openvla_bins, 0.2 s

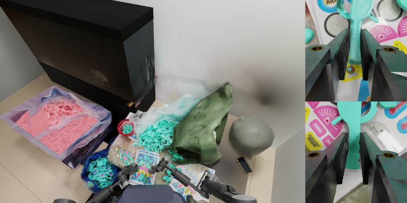R -11 616 1449, -18 40 90, 79 -48 37, 14. L -140 599 1465, 29 22 93, 85 39 -36, 12. Camera 1548, -3 -65 -76

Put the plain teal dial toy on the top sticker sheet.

127 126 127 128 129 126 95 128 127 127 127 128 128 84
